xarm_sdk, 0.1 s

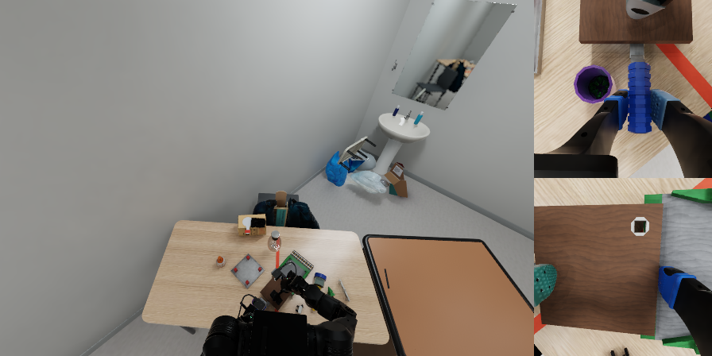R 257 -26 53, 13 35 -93, 75 -64 -14, 94. L 151 64 59, 44 -37 -82, -65 -76 0, 20. Camera -75 47 1195, 70 1 -72, 4 -100 2
right.set_servo_cartesian([256.7, -25.6, 53.2, -171.5, -20.4, 46.6])
right.set_gripper_position(839)
left.set_servo_cartesian([150.9, 64.0, 59.5, -179.8, -35.2, -40.6])
left.set_gripper_position(178)

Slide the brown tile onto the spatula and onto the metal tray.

right.set_servo_cartesian([254.4, -25.8, 52.2, -170.6, -20.1, 46.6])
right.set_gripper_position(847)
left.set_gripper_position(4)
